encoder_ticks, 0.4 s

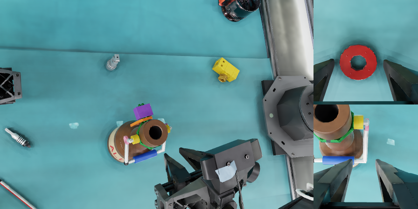R joints 28 19 3 -40 85 115, -85 -66 138, 66 15 -74, 25 -97 2, 25. L joints 4 -8 57 24 41 -110, 67 257 14, 27 1 -96, 6 -100 1, 57. Camera -114 199 696, 19 -38 -90, -9 -92 37
2370,2264,2080,1588,3017,3360,25,2097,1963,2696,2324,2512,802,57

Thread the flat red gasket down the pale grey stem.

2370,2264,2080,1588,3017,3360,26,2105,1964,2698,2319,2507,809,15
